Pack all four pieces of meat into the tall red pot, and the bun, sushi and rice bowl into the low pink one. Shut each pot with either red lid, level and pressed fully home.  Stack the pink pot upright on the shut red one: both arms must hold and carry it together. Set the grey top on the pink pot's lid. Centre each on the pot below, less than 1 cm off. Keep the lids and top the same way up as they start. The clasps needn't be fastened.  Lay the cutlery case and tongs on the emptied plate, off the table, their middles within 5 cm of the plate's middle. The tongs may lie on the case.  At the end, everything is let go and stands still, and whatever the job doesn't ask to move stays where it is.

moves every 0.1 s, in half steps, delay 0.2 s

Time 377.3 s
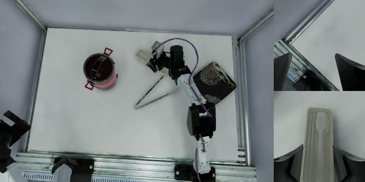C578 R517737346424545547556508582055 L376686253456577546573501569089

R594414499520538501490
R598410501522538503490
R600404507526540503490
R602406507526540501490
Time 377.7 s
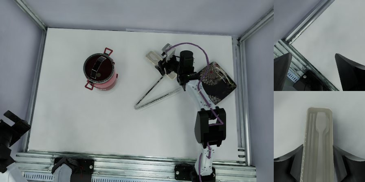C578 R530735341433548557568508573055 L376686253456577546573501569089

R602412505526540501490
R602416503526540499490
R602422501526540499490
R604426501526540499490
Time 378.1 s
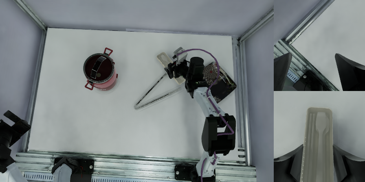C578 R543733337444548568579507561055 L376686253456577546573501569089

R606428501526540499490
R606430501526540499490
R608432499524542499490
R608434499524542497490
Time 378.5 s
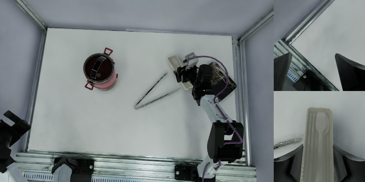C578 R556733333456548576588506547055 L376686253456577546573501569089

R606434499524540497490
R608436497526540497490
R608440497526540495490
R608442495524540495490
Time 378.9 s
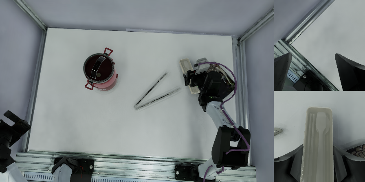C578 R570734328470548582595505531055 L376686253456577546573501569089

R608444495524540495490
R610446495524540495490
R608448495524540493490
R604454495524538493490
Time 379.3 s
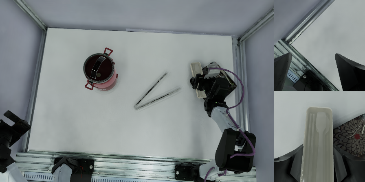C578 R583736323485549586599504515055 L376686253456577546573501569089

R594458497524536493490
R584464496522532493490
R570470501520526493490
R558474507518522493490
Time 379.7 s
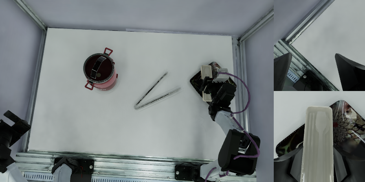C578 R595738320498547588600502501055 L376686253456577546573501569089

R549478510518518493490
R541482512516516495490
R535490510514512495490
R531490511514512495490
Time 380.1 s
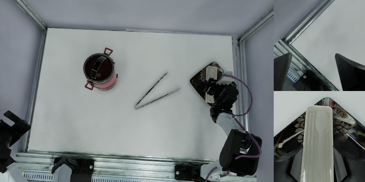C578 R600739319505545589600501494055 L376686253456577546573501569089

R529488513514510495490
R527488513514510495490
R527490511512508495490
R524494509512508495490
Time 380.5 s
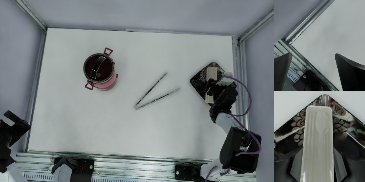C578 R601741319507544589600501492055 L376686253456577546573501569089

R524494507510508496490
R522494505508508496490
R520494503506508498490
R520494501506508498490
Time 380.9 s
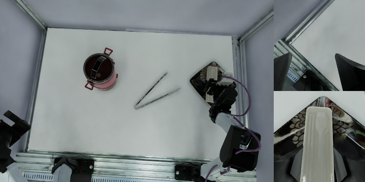C578 R602741320507542591600501492055 L376686253456577546573501569089

R520494501506508498490
R520494501506508498490
R520494501504508498490
R520494501504508498490
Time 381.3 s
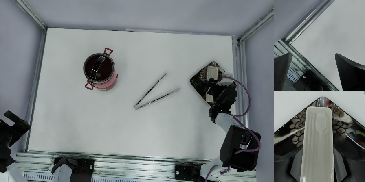C578 R602741320507541591600501492055 L376686253456577546573501569089

R520494503504508498490
R518494503504506498490
R518492503504506498490
R518492503504506498490
R518492503504506496490
R518492503504506496490
R516492503504506496490
R516492503504506498490
R516492503504506498490
R516492503504506498490
R516492503504506498490
R516492503504506498522
R514492503504504498522
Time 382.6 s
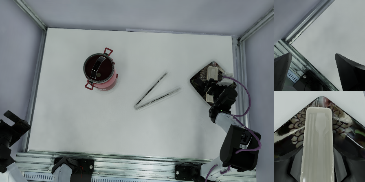C578 R602741320508541591600501491055 L376686253456577546573501569089

R512490503504504498521
R506490504
R502492504
R500494504
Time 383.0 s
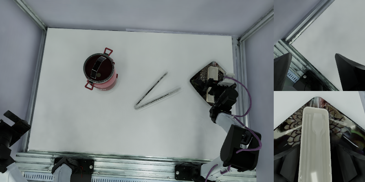C578 R604741320511541591599500488075 L376686253456577546573501569089

R500494504
R498488504
R498482504
R498466504
R498450502
R494426502
R490402504502500502500
R472396505498504508500
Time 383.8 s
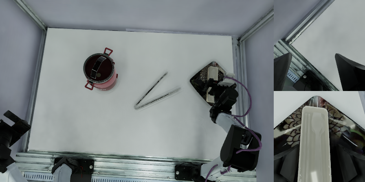C578 R604741319511542590599500488075 L376686253456577546573501569089

R454402504493508512500
R428428498483512521465
R405452489475514525465
R417472486475514523474
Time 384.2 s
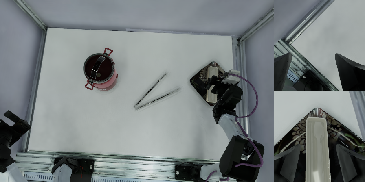C578 R602729319513542590599503485071 L376686253456577546573501569089

R421480480473518523500
R425478478473524521500
R421472478475524519500
R411464480477524517500
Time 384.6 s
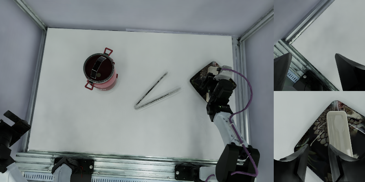C578 R589727318511554583597512479041 L376686253456577546573501569089

R411462478479524515500
R415464476477526513500
R413468472478526509500
R414476470478528505500
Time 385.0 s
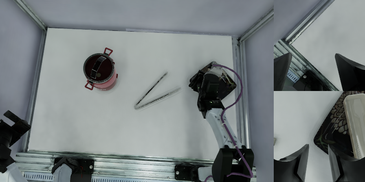C578 R575726317513564576594516470041 L376686253456577546573501569089

R414486466476528503500
R445496471478522499500
R448504470480522497500
R446504469480524493500
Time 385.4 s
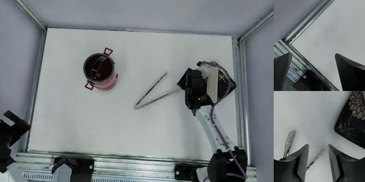C578 R559722316516570570590518461041 L376686253456577546573501569089

R430500469482524491500
R441494475486518491500
R442494469489518489500
R450494468489522485500
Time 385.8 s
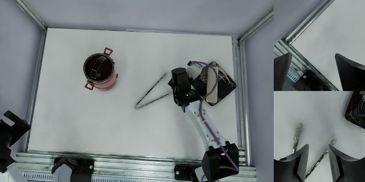C578 R549723315522574563587514453041 L376686253456577546573501569089

R437492471491524482500
R449492474493516484500
R448492466495516482500
R462488466495518480500
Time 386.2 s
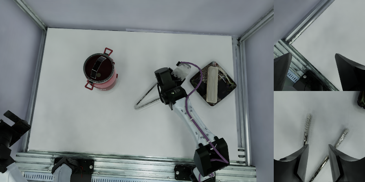C578 R537723313528575560584511447041 L376686253456577546573501569089

R461480476499518478500
R467482476499514480500
R474488469497512480500
R487488473497512480500
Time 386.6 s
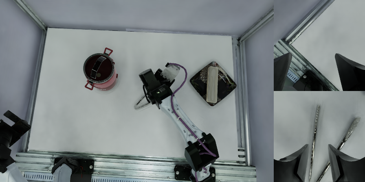C578 R527723312534573559582508443041 L376686253456577546573501569089

R491486478499510482500
R493488478499508482500
R495488476497506482500
R501486480497506484500
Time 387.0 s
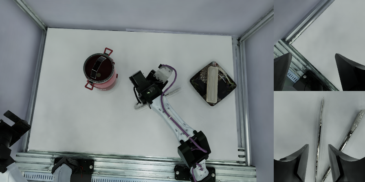C578 R521723311539572558580505440041 L376686253456577546573501569089

R505490482497504484500
R507494482497504484500
R505494482499502484500
R505494484499502486500
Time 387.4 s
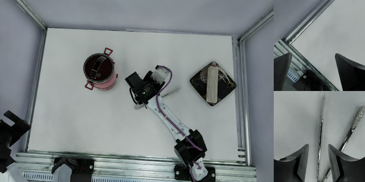C578 R519724310541571557579504438041 L376686253456577546573501569089

R507494484499500488500
R509490486497502488500
R513490485497502488500
R511490485497500488500
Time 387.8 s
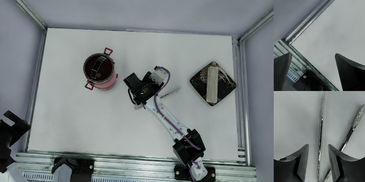C578 R519725310542570557578503438041 L376686253456577546573501569089

R513490485497500488500
R511488485497500488500
R511488485497500488500
R513488485497500488500
R513488485497500488500
R511488485497500488500
R513488485497500488500
R513488485497500488500
R513488485497500488500
R513488485497500488500
R511492487499500486500
R509496490501502484500
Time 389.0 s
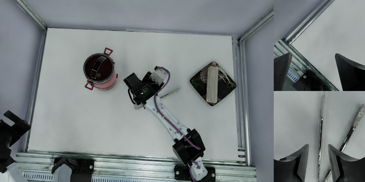C578 R519725310543570557578503438041 L376686253456577546573501569089

R506510494501502486500
R502524498501504488500
R500544502502504490500
R498552504502506492500
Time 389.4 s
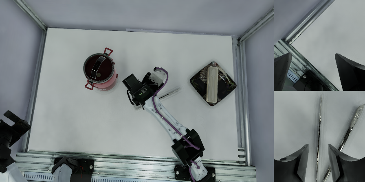C578 R519726309546568557578500437041 L376686253456577546573501569089

R498540504502504496500
R498540502
R500536500
R500538500
